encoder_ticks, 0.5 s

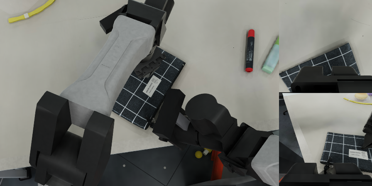R joints 37 80 24 17 -15 -12, 234 -29 24, 44 66 -61, 83 -55 1, 6. L joints -35 136 117 -63 -8 -57, 377 -32 31, 19 4 -98, 38 -92 4, 0. Camera 113 47 687, 32 -7 -95, -21 -98 0
2467,2955,2322,2238,1874,1908,6,1649,3592,3378,1327,1957,1395,0

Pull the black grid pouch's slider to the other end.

2529,2920,2308,2236,1931,1965,0,1649,3607,3376,1329,1947,1397,0
